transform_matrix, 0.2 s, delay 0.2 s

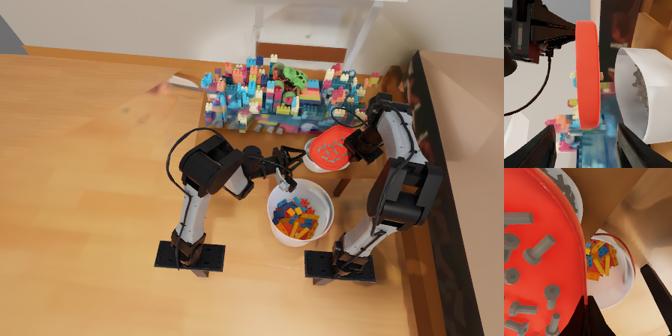R 311 -265 140, 8 8 -99, -74 -66 -11, 2. L 310 -99 133, 36 -93 0, 0 0 -100, 47. Camera -179 37 891, 50 2 -87, 6 -100 1
right matrix: 0.669 -0.739 0.081 0.311 -0.744 -0.664 0.082 -0.265 -0.007 -0.115 -0.993 0.140; gripper: 0.002
left matrix: -0.933 0.004 0.359 0.310 -0.359 0.004 -0.933 -0.099 -0.005 -1.000 -0.002 0.133; gripper: 0.047

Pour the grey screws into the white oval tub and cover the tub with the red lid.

right matrix: 0.669 -0.739 0.081 0.311 -0.743 -0.664 0.081 -0.265 -0.006 -0.114 -0.993 0.140; gripper: 0.000
left matrix: -0.938 0.002 0.346 0.309 -0.346 0.008 -0.938 -0.103 -0.004 -1.000 -0.006 0.131; gripper: 0.046
